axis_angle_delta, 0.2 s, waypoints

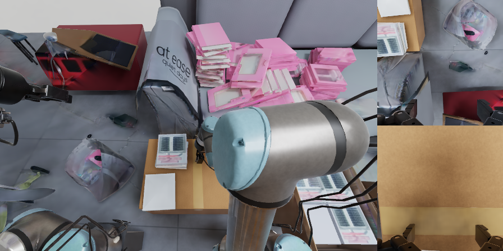R 420 -58 -80, -1 17 -99, -100 -2 0, 87. L 373 364 424, 49 1 -87, 2 100 2, 87. Camera 67 -28 778, 53 2 -85, 2 -100 -1

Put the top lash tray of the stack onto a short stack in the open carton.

right position: 0.1 0.0 0.0; rotation: 0.55 -0.82 0.14 0.1
left position: 0.3 -0.5 -1.3; rotation: -0.39 0.84 0.37 3.2; gripper: 8.8
